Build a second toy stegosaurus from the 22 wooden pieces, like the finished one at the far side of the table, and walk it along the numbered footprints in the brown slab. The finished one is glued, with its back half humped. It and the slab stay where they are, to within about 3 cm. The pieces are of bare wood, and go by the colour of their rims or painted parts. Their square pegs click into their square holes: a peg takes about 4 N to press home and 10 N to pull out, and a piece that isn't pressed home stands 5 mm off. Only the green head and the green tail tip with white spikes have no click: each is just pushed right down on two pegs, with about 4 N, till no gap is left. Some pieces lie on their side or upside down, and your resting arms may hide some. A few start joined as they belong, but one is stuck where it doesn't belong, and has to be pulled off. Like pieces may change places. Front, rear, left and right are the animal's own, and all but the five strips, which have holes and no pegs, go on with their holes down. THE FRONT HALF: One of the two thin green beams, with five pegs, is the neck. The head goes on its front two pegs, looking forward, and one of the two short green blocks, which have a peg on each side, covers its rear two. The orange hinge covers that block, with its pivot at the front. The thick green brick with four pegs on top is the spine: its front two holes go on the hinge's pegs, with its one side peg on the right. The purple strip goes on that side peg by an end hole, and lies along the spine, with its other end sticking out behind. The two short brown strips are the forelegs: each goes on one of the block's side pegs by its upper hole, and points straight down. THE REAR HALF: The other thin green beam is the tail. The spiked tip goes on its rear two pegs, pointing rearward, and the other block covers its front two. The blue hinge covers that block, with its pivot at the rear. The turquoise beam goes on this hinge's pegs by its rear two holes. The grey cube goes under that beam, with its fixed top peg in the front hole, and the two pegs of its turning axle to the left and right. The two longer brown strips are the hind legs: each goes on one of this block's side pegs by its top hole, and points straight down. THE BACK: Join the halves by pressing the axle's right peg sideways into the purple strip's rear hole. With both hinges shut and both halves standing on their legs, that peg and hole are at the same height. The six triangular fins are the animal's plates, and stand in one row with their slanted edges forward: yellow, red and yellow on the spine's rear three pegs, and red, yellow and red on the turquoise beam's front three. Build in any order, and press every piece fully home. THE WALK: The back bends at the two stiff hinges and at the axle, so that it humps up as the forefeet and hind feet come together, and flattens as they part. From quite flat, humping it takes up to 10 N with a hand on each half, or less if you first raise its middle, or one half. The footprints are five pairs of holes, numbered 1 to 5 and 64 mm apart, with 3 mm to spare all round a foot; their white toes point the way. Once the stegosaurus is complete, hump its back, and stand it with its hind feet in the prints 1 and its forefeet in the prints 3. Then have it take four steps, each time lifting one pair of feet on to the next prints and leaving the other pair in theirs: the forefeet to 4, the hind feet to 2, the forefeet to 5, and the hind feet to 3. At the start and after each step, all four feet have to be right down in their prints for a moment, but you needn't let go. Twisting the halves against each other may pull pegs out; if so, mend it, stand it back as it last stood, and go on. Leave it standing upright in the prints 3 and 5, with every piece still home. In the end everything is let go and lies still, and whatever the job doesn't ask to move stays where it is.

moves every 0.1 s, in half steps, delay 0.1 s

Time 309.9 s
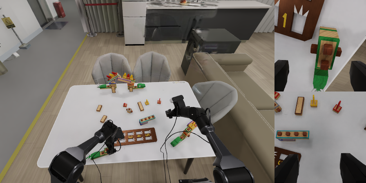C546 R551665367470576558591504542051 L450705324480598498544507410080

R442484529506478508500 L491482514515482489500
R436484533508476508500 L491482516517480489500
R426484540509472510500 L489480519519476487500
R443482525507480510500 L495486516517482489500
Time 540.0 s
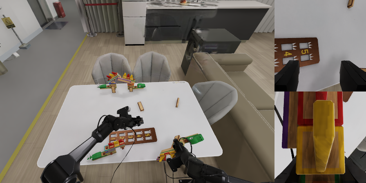C546 R558684315502580560452448571031 L495669345548576544585448497052

R455464484477498527490 L413506510509496520500
R449464485479498529490 L412508508509496520500
R443464487480498531490 L412510506509496520500
R434466491480498533490 L410512503507496522500
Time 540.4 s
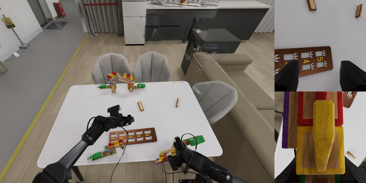C546 R556679311496587549460453579031 L481666347541576552589454497052

R428468494480498537490 L410512499507496522500
R424470496480498537490 L410514497505496522500
R418470500480500537490 L410516493505494524500
R416472504480502537490 L410518491505494524500
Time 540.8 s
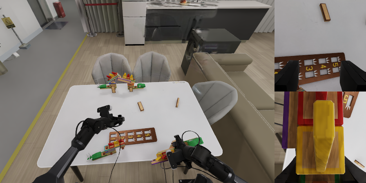C546 R550675309487592538468460586031 L466664347532575558593463497052

R414472508482502539490 L412520490503494524500
R413478512480502539490 L413522486503494526500
R411482514478502539490 L413522482501494526500
R411482518478504539490 L413524482501494526500
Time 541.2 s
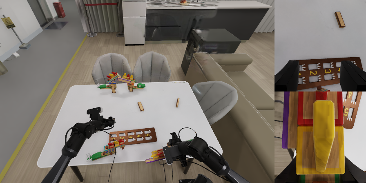C546 R543674310479594526475469592031 L452662344521574565596473500052

R409488523476504539490 L413526478499494528500
R408496529474504539490 L413528474499494528500
R414498528476504537490 L425528476497494526500
R414512536474506539490 L429530476495494526500
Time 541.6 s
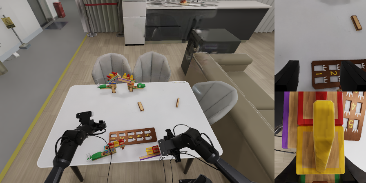C546 R536676312472595511479483596031 L439662338509572569599485504052

R412524546472508543490 L431534474493494526500
R422516540480508539490 L449534483491496520500
R428522540486510537490 L457536486491496518500
R434532539486512537490 L459538488491496516500
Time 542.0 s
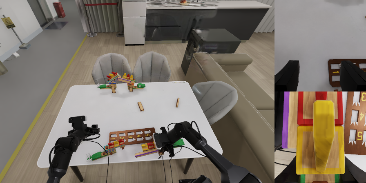C546 R530683316464593497480496598031 L430662334500571570600494507052

R440524533490512534490 L466536492489496513500
R449528525492512530490 L470538496489498511500
R453524520495512526490 L476542501491498512500
R457516516495514524490 L480542503492500510500
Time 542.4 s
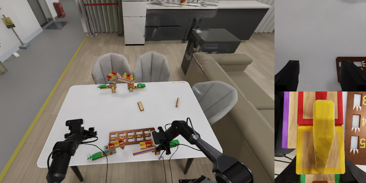C546 R528691319459591491480501598031 L426665330495571570600498509052

R461514512497514522490 L486532509492500506500
R463510510499514522490 L489524513492500504500
R466508508499514522490 L493522514494500504500
R465504510499516520490 L495522514494500502500
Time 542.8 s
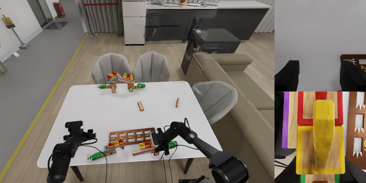C546 R527697320458590490480502598031 L425666330493572570600501509052

R465500512501516520490 L495522514492500502500
R465500514501516520490 L495522514492500502500
R465496512499516520490 L497516510
R467496512499516520490 L498508506
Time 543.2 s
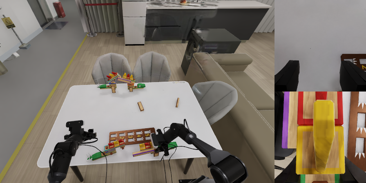C546 R527699320458590490481501598031 L424669331493574567600501509052

R469496512499516518490
R469496512501516518490
R467490512501516518490
R467486512499516518490
